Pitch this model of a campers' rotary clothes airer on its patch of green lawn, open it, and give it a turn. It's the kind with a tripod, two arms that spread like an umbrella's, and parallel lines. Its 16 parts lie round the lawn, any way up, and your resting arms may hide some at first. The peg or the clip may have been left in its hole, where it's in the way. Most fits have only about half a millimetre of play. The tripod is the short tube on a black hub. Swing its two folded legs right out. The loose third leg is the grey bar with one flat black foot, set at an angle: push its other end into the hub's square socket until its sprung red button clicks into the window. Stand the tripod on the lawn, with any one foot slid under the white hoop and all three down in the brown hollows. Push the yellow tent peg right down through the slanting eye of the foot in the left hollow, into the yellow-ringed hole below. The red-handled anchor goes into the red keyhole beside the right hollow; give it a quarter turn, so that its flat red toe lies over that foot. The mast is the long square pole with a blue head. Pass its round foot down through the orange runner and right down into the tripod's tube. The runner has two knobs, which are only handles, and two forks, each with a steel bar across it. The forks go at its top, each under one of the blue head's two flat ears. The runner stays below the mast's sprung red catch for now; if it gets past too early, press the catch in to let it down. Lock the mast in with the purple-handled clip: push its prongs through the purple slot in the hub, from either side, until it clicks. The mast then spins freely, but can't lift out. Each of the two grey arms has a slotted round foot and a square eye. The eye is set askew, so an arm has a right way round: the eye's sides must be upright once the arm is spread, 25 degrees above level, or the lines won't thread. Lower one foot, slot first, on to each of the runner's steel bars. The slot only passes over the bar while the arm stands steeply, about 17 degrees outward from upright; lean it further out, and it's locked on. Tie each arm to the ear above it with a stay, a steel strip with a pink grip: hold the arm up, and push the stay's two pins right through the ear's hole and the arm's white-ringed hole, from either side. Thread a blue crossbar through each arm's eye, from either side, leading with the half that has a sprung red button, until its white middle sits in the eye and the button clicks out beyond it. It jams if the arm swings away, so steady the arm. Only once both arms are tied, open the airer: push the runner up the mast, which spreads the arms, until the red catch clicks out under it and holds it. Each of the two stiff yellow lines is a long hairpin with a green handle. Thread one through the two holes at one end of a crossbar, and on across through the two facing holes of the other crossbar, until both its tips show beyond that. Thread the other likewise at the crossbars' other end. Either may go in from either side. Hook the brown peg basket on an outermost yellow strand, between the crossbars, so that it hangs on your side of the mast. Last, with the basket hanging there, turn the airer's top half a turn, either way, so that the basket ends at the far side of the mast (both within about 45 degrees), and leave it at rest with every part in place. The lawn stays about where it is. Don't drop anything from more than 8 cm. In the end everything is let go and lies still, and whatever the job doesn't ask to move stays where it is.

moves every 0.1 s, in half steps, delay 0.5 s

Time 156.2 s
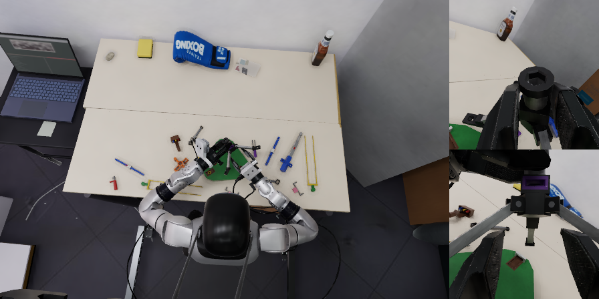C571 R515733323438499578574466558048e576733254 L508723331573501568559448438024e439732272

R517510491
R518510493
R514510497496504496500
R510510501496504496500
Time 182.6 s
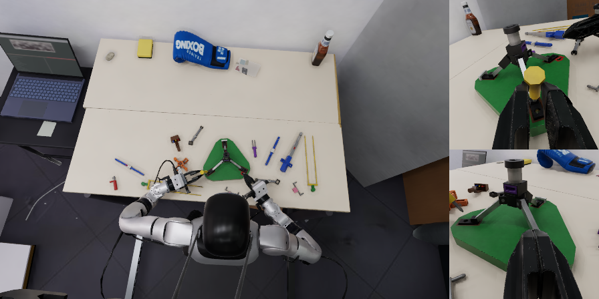C571 R523754308442507581581499558000e576733236 L483751308591504540539520410010e427721260

L496510496
L496510496
L498510496
L498508496
L498508496
L498508496
L498508496
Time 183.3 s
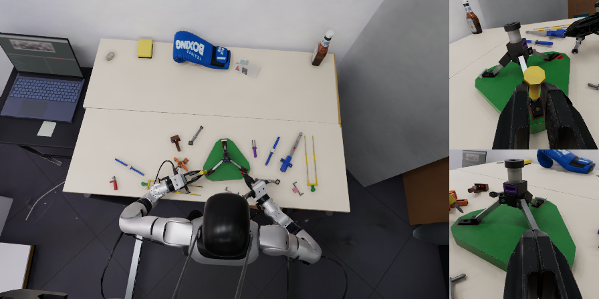C571 R523754308442507581581499558000e576733236 L483752308591505541539520410010e427721260

L498508496
L498508496
L498506496
L498504498
L498504498
L498504498
L498504498
L498506500496500502491
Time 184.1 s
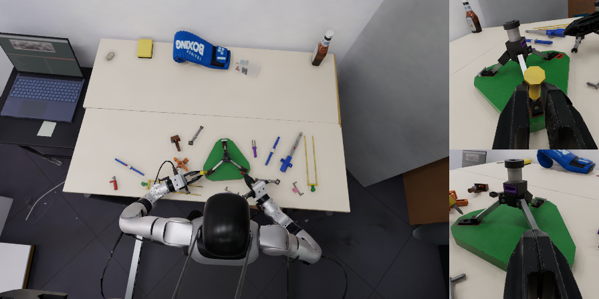C571 R523754308442507581581499558000e576733236 L483752308591505541539519410010e427721260

L500508500494502502491
L500508500
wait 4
L500504502
L502508504
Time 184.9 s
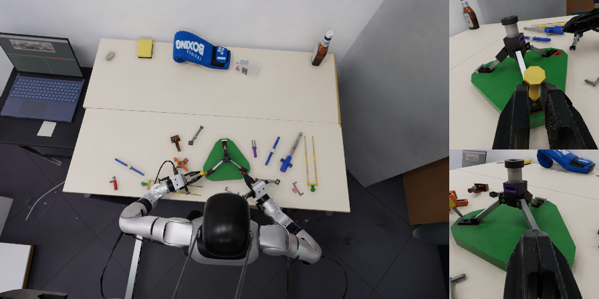C571 R523754308442507581581499558000e576733236 L483753307591507540538517409010e427721260

L504510504
L504512504
L504512502
L504514502
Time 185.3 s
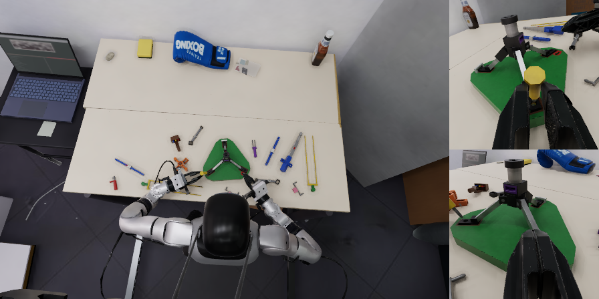C571 R523754308442507581581499558000e576733236 L483753307591507540538517409010e427722260

L504516502
L506516502
L506516502
L504510502
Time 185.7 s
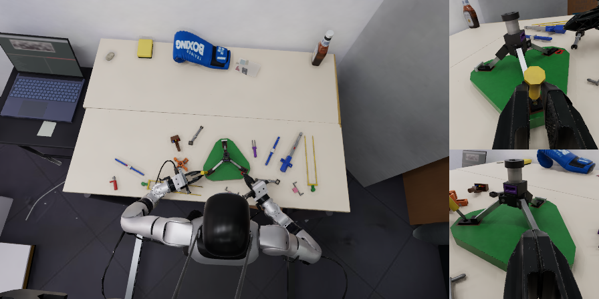C571 R523754308442507581581499558000e576733236 L483755308591507541539516409010e428723261

L504512502
L506512502
L504510502
L502504500
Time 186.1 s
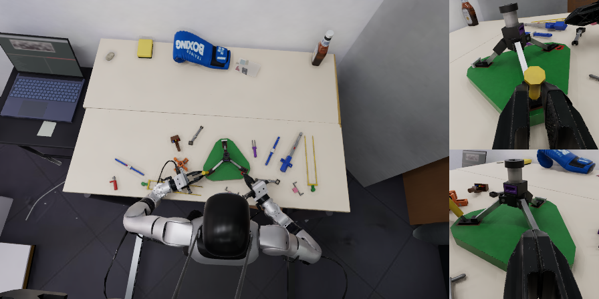C571 R523754308442507581581499558000e576733236 L484758309591507540539516409010e429726261

L502504502
L502504500
L502504500
L502504500
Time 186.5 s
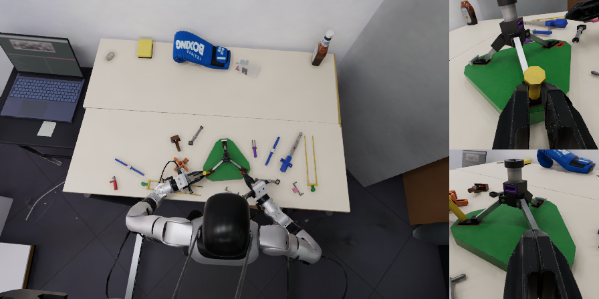C571 R523754308442507581581499558000e576733236 L485759309591507540538517409010e431727262

L502504502
L502504502
L502504500
L502504500
L502504500
L502504502
L502504500
L502504500
L502502500500500500515
L500500500500500500515
L490500495500500500511
L483498491
L477496491
L480496493
L482496495
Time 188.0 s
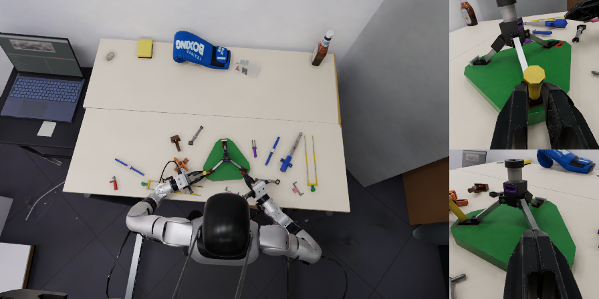C571 R523754308442507581581499558000e576733236 L485759309591507540539517409022e431727261

L482496495
L482496495
L486498495
L490498497
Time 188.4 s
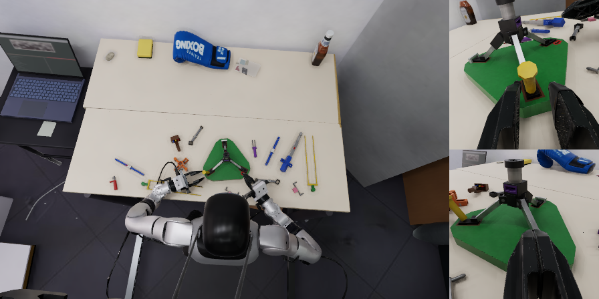C571 R523754308442508581581499558000e576733236 L482759308592507539538516409023e430727261

L494498498
L496498500
hold
hold
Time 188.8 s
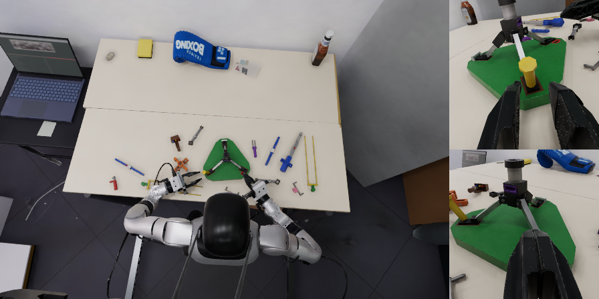C571 R523754308442508581581499558000e576733236 L480759307592507539538516409023e429726260

L462476508497494512505
L429452514491490523505
L424438529484484531500
L440440540482482529500
L443460544480478529500
L437478544478476527500
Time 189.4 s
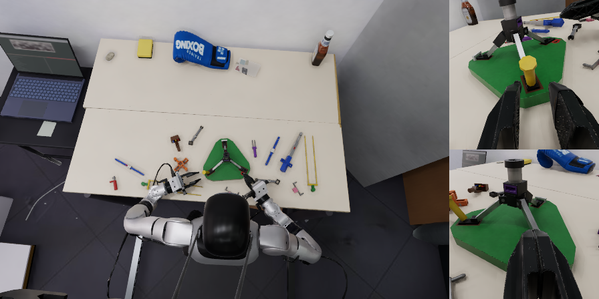C571 R523754308442508581581499558000e576733236 L477758307591509540538517409025e428722259

L430498538476474528500
L424510535478472527500
L445510521485480519500
L439512522485480521500
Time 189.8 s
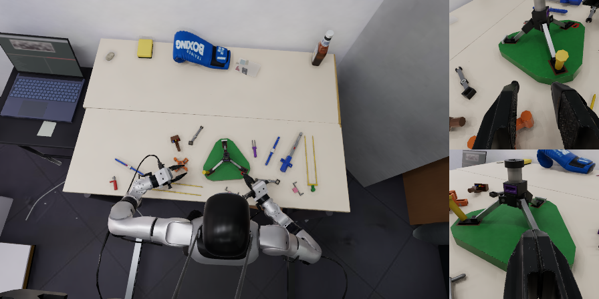C571 R523754308442508581581499558000e576733236 L463748313582533547544518412027e424705259

L427512523483476523500
L439508520487478519500
L433508514485476517500
L423504515483472519500
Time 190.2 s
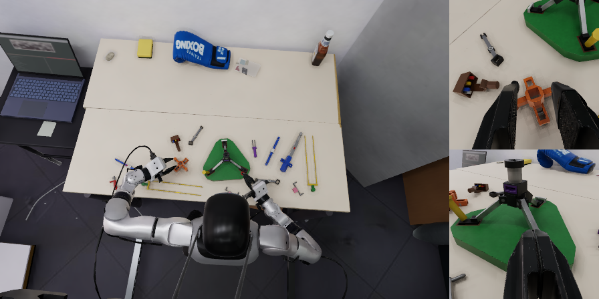C571 R523754308442508581581499558000e576733236 L452749318569551552553514416027e424698259

L435500514489476517500
L432498508487474517500
L422498505485468517500
L434494506489474513500
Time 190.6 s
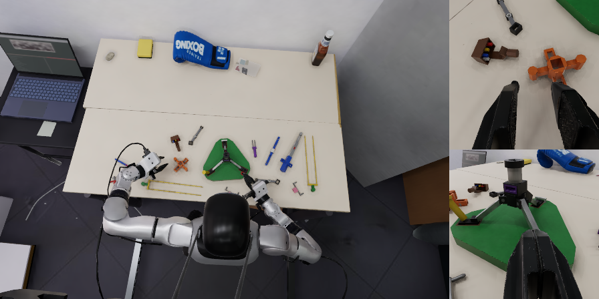C571 R523754308442508581581499558000e576733236 L443752320557563553560512421027e424696259

L432492502487472513500
L422488499485466513500
L409486492481458515500
L407486486481456515500
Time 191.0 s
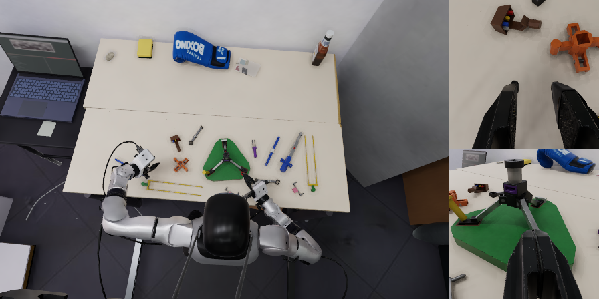C571 R523754308442508581581499558000e576733236 L432753321542573554570511430027e424695259

L411482479481456511500
L414480475481454509500
L420480467480452507500
L424480463480452505500
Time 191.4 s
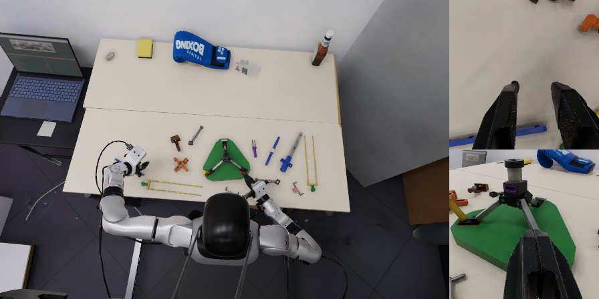C571 R523754308442508581581499558000e576733236 L421752321528581552581509442027e424694259

L431482458482452503500
L431482454482452503500
L443494449482452501500
L445498447484450501500
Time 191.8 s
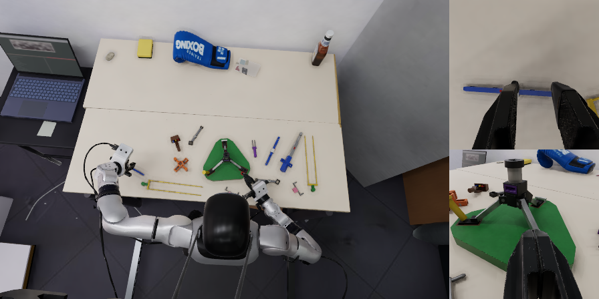C571 R523754308442508581581499558000e576733236 L408750317511588546593507464027e425693260

L456514443486452497500
L467520446488454495500
L477518459492466497500
L480520471494476498500
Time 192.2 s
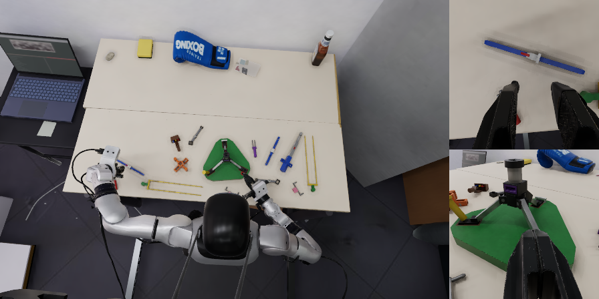C571 R523754308442508581581499558000e576733236 L399748310500593537599505489027e425693260

L483524479496482498500
L481524483496484500500
L483520485496486502500
L483516485496488502500
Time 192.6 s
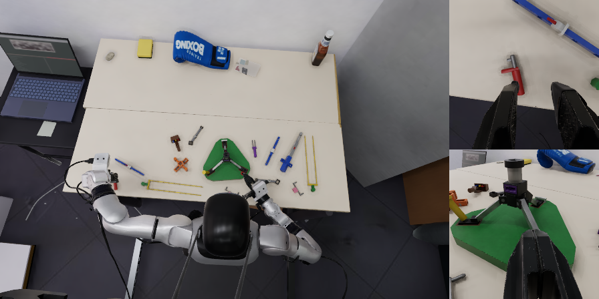C571 R523754308442508581581499558000e576733236 L394751302494596529599502513027e425694260

L483514485496490502500
L483514485498490502500
L483512485496490504500
L483512489498490504500
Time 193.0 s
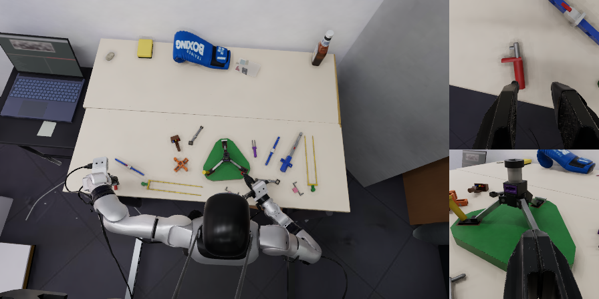C571 R523754308442508581581499558000e576733236 L393756300495596526598500520027e425696261

L485506491498492504500
L485500491498494502500
L488496493
L485496491
